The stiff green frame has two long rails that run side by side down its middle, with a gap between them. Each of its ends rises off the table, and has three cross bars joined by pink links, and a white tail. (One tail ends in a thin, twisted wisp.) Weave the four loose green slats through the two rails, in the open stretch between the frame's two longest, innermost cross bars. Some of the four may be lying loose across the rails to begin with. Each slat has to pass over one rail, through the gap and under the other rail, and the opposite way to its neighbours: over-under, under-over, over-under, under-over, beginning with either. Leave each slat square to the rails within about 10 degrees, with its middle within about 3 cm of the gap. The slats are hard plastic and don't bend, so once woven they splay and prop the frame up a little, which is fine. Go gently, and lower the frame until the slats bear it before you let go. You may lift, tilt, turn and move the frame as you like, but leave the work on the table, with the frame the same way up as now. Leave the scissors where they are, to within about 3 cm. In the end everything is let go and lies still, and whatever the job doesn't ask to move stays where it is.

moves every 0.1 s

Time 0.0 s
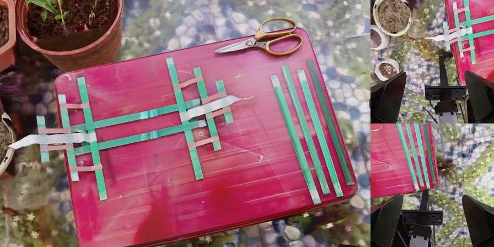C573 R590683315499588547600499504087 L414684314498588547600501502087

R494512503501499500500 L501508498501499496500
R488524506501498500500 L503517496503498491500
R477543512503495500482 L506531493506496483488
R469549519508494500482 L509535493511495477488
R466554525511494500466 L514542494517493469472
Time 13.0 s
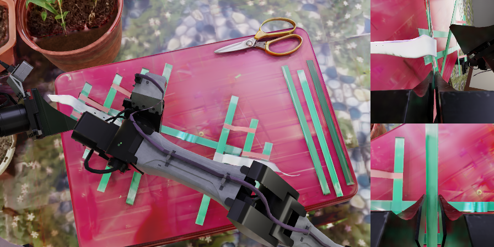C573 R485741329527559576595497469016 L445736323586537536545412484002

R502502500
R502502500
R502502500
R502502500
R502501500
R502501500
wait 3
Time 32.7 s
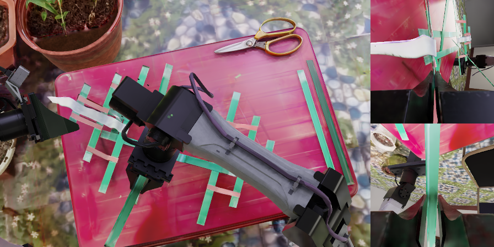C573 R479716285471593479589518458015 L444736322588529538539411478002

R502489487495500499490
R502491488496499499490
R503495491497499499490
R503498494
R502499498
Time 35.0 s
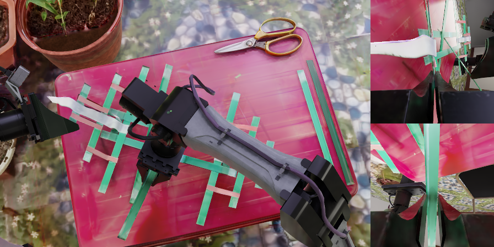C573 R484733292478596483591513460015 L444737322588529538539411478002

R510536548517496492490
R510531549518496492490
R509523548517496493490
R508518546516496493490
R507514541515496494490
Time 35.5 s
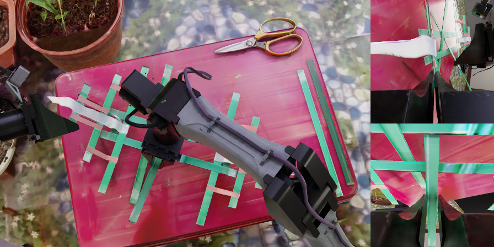C573 R486742303488599494593509466015 L444737322588530538540411478002

R508513537513497494490
R508510529510498495490
R506507524508499496490
R507506520507499497490
R507505517506499497490
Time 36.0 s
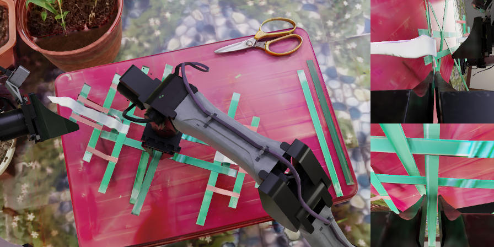C573 R487744307491600499594508468015 L444737322588530538540411478002

R507505516505500497490
R507505516505500497490
R505504514505500498490
R503503510504500499490
R500501506
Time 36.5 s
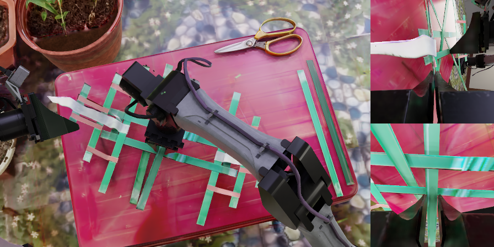C573 R489745310494600502595506469015 L444736322588529538539411478002

R498501503
R498501502
R498501501
hold
hold
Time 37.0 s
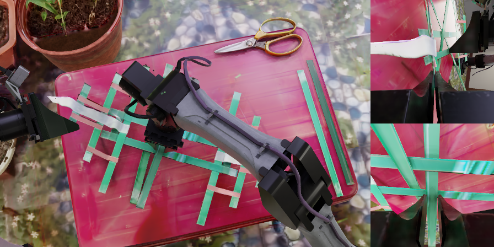C573 R489745311494600504595507469015 L444736322588529538539410478002

hold
R501501498
R501501498
R502500497
R502500497
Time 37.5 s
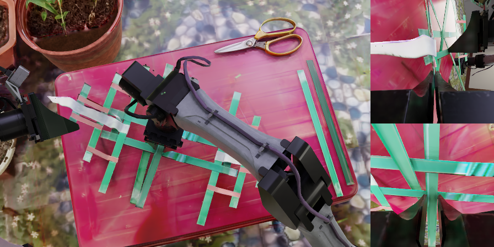C573 R488745311493600504595508469015 L444736322588529538539410478002

R501500498
R500498499
R500498499
R500498499
R500498499
R500498499
R500498499499500500514
R500498499499500500514
R500498499499500500512
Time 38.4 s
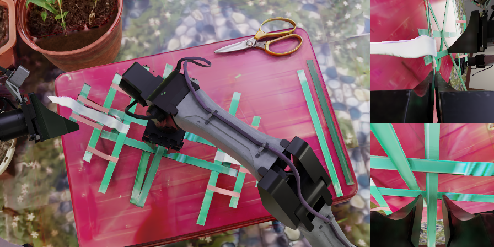C573 R489746311493600504595507469027 L444736322588529538539411478002

R500498499
R500498499
R500498499
R501489502
R503480505
R507474509
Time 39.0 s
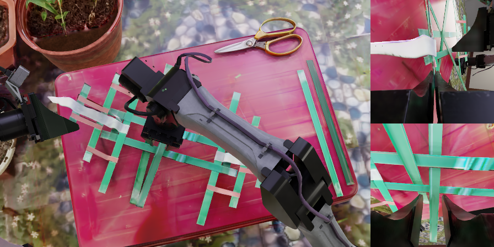C573 R488741313492600505594509468028 L444736322588529538539411478002

R514475509
R531481514499496496500
R545485519499493496500
R560489525500490496500
R568486529502487497500
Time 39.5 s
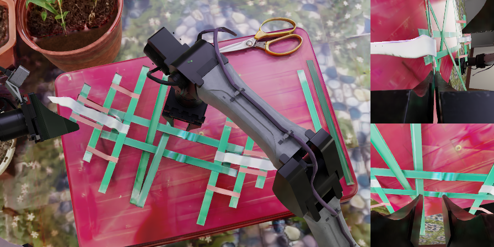C573 R502736323495600504595506470028 L444736322588529538539411478002

R572486527503485498500
R570487527504483498500
R569493524505481498500
R568499524505480498500
R568505521506480499500
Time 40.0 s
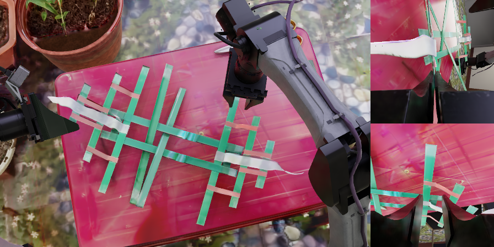C573 R533735332498600503598502483028 L444736322588529538539411478002

R567509523508480500500
R566516518510480500500
R564520517511479500500
R561526513512479500500
R558529513513479500500
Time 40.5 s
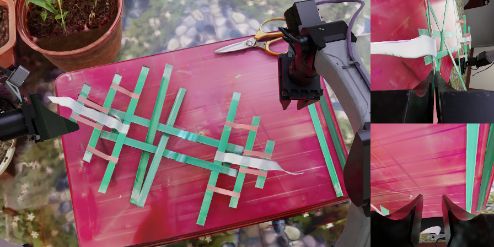C573 R563745333499600503600501500028 L444736322588529538539411478002

R548529512513480500500
R537525514513482501500
R522518515513483501500
R512513515513485501500
R503504515512489501500
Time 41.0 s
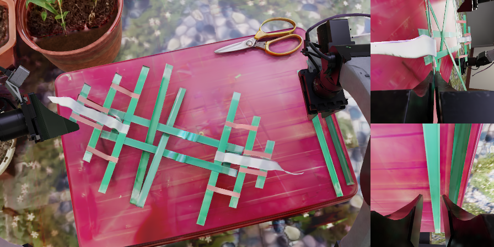C573 R577756332499600506599500516028 L444736322588529538539411478002

R499498514510493501500
R498495513509496502500
R497494510508497502500
R497494509507497502500
R498494507506498502500
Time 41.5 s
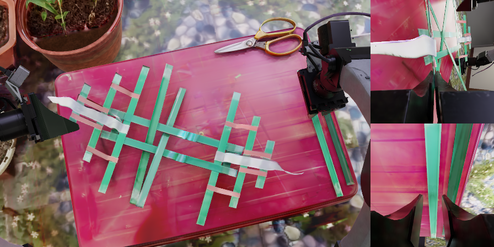C573 R577756334498599511598499520028 L444736322588529538539411478002

R498496506505498501500
R499498504503499501500
hold
hold
hold
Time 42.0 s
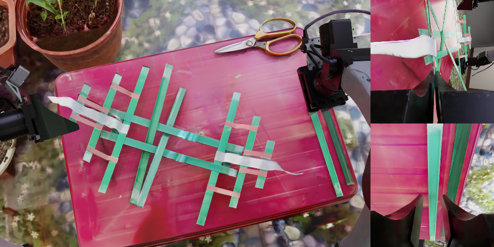C573 R576755335497599515598500521028 L444736322588529538539411478002

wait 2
R500503499
R501505499
R501508500
R500511501
R500514501
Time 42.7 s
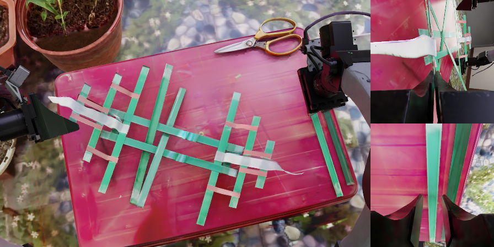C573 R577756335497599515598500521028 L444736322588529538539411478002

R500517500
R500515500
R500512500
R500510500
R500511499
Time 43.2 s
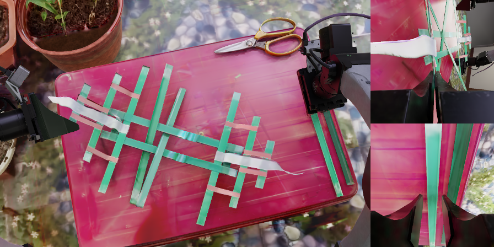C573 R577758336497599517598499521028 L444736322588529538539411478002

R500511498
R500511498
R500510497497501499500
R500509497
R500505499
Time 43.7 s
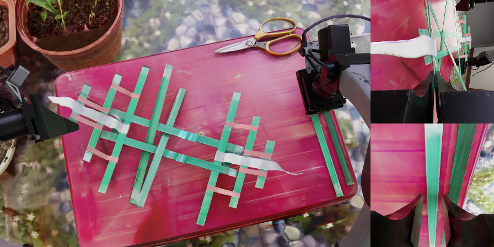C573 R577760335497599515598500521028 L444736322588529538539411478002

R500503499
R500503499
R500503499499501500473
R500503499499501500473
R499503499499501500486
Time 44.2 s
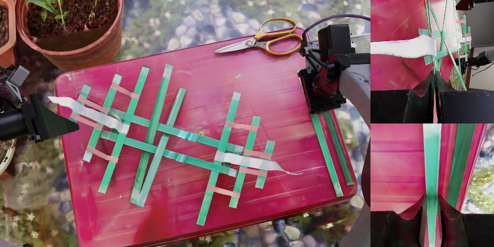C573 R577760335497599516598499521015 L444736322588529538539411478002

R499502499499501500486
R499492499499500500486
R499481499
R496460504502499500490
R493439510504499499490
R484421517508499499490
R478409519511499498490
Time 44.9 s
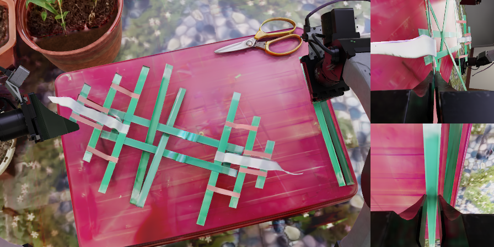C573 R575748342497598519598499521015 L444736322588529538539411478002

R468406517512500497490
R463407513512502496490
R461413508512506495490
R460420505511509495490
R454433500511513495490
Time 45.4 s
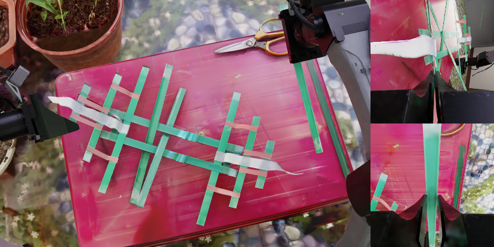C573 R556715353497592540598495520015 L444736322588529538539411478002

R450445498511516496490
R444462491514520497490
R441469488518523498490
R439480486525526498490
R437485490532528500490
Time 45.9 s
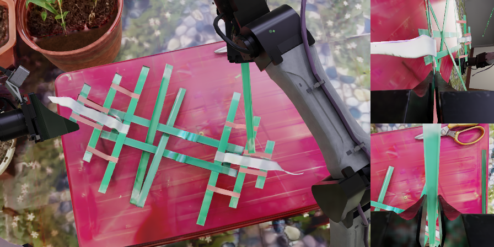C573 R527707349507584554599490503015 L444736322588529538539411478002

R443491496535528501490
R450488501537527503490
R465481509535524505490
R477485511529521504490
R492486511521515502490
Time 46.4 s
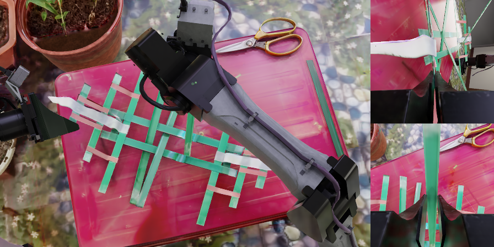C573 R507710345520565573598493479015 L444736322588529538539411478002

R500484510515511501490
R503481508512507501490
R503481506510505500490
R502483505509504500490
R502483504508504500490
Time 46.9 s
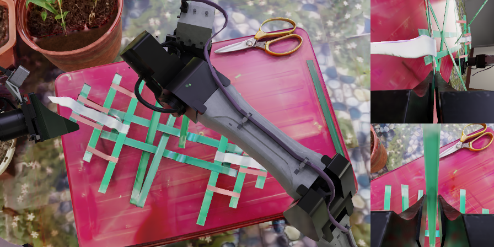C573 R507709347525560576596494473015 L444736322588529538539411478002

R501485502507503500490
R500487501505502500490
R500489501504501501490
R500491501
R500493501
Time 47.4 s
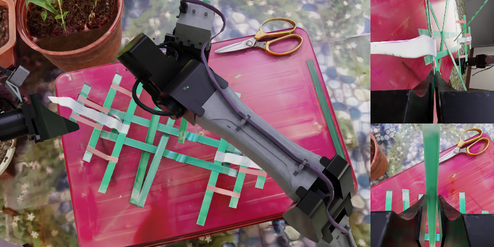C573 R507707348527556578595495471015 L444736322588529538539411478002

R500494500
R500495500
R501496499
R501497499
R501497499
R501497499
R501497499
R501497499
R501497499
R501497499
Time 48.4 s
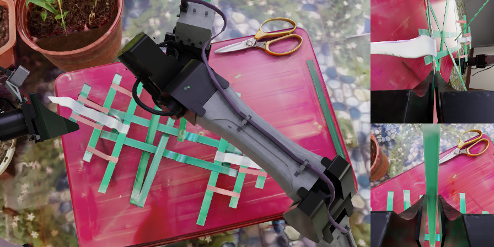C573 R507706348527556579595496471015 L444736322588529538539411478002

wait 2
R500502500
R500503500
R500503500
R498509498
R497514495499498499490
R497520493
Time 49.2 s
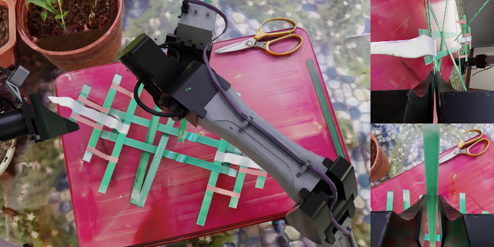C573 R508707347527556579595495471015 L444736322588529538539411478002

R496522492
R495524493498499501490
R496528495497500501490
R498530496494501502490
R499532496492502503490
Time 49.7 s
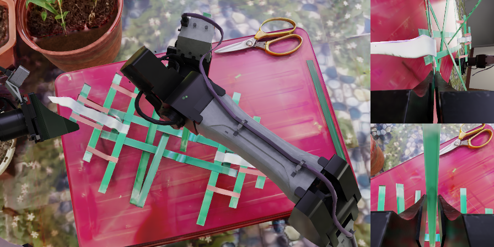C573 R508715345527558577596494471015 L444736322588529538539411478002

R498537494488501504490
R498545490485501503490
R498554485481501502490
R499560481478501501490
R499566473475500500490
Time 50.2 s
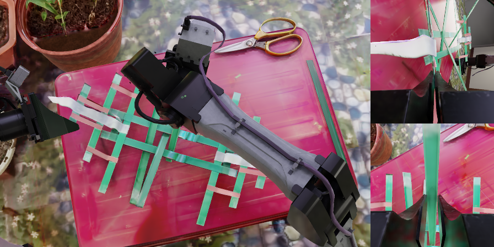C573 R504722342519568571596502472015 L444736322588529538539411478002

R498567466473499499490
R498561461475500499490
R498555459476500499490
R501549460478501498490
R500545460480500498490
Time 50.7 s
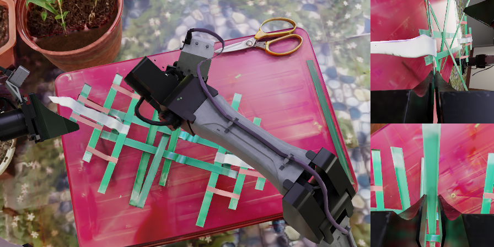C573 R502733334515581557596503471015 L444736322588529538539411478002

R499542462482500497490
R500539463484499496490
R502531472487500495490
R504528477488500495490
R506525482490500494490
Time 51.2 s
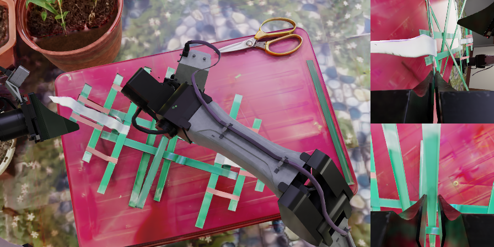C573 R500737328512585551596504471015 L444736322588529538539410478002

R507524483490500494490
R507524483490500494490
R506524483490499494490
R506522486492499494490
R506517490494499495490
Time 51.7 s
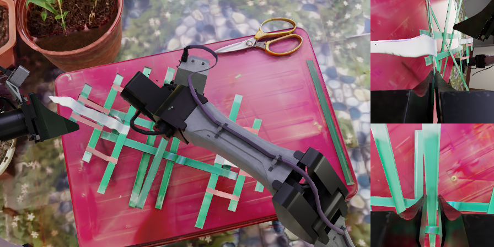C573 R500742325514588545596499471015 L444736322588529538539410478002

R505509494497500497490
R504504498
R503502500
R502501501
R502501501
R502501501
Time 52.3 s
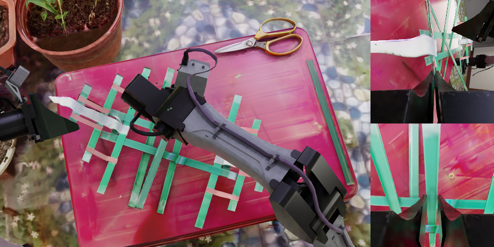C573 R501743324516589543596497471015 L444737322588529538539411479002

R501500501
R501500502
R501499502
R501499502
R500499502
R500499502
R500499502
R500499502
R500499502
R500499502
R500499502
R500499502501500499514
R500499502501500499514
R500498502501500500512
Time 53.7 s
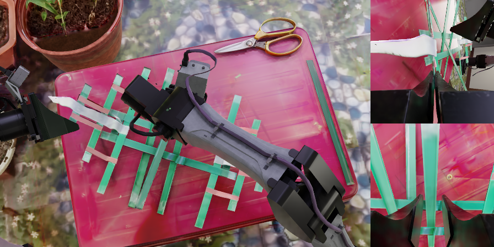C573 R502745324518588543596495471027 L444737322588530538539411479002

R498496501
R497495501
R498495501
R498495501
R497486498
R496477495
R497470493
R499467491
